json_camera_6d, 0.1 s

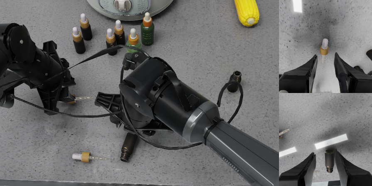R -13 57 704, -12 31 94, 94 35 1, 35. L -147 -5 755, 28 34 89, -11 -91 39, 31. Camera 690, -2 -51 -86
{"right": {"position": [-0.013, 0.057, 0.704], "rotation": [0.324, -0.885, 0.334, 0.938, 0.345, 0.006], "gripper": 0.035}, "left": {"position": [-0.147, -0.005, 0.755], "rotation": [-0.952, 0.212, 0.220, -0.114, -0.914, 0.388], "gripper": 0.031}}

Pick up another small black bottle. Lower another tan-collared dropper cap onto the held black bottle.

{"right": {"position": [-0.009, 0.063, 0.707], "rotation": [0.319, -0.880, 0.352, 0.943, 0.333, -0.021], "gripper": 0.035}, "left": {"position": [-0.147, -0.005, 0.755], "rotation": [-0.952, 0.213, 0.220, -0.114, -0.914, 0.389], "gripper": 0.030}}
